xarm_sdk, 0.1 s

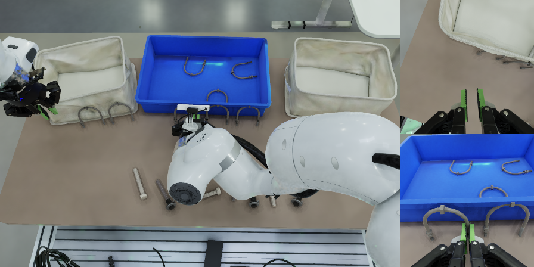R 506 40 46, 87 -3 -49, -3 -100 0, 5. L 438 412 188, 20 1 -98, 48 -87 9, 17. Camera -1 0 853, 49 3 -87, 2 -100 -2
right.set_servo_cartesian([506.3, 40.3, 46.1, 179.9, -61.0, -1.7])
right.set_gripper_position(47)
left.set_servo_cartesian([438.1, 411.7, 188.4, 174.5, -10.5, 29.9])
left.set_gripper_position(170)

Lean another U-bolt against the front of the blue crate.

right.set_servo_cartesian([508.4, 40.3, 47.9, 179.6, -61.9, -1.9])
right.set_gripper_position(0)
left.set_servo_cartesian([438.2, 411.7, 188.4, 174.5, -10.4, 29.9])
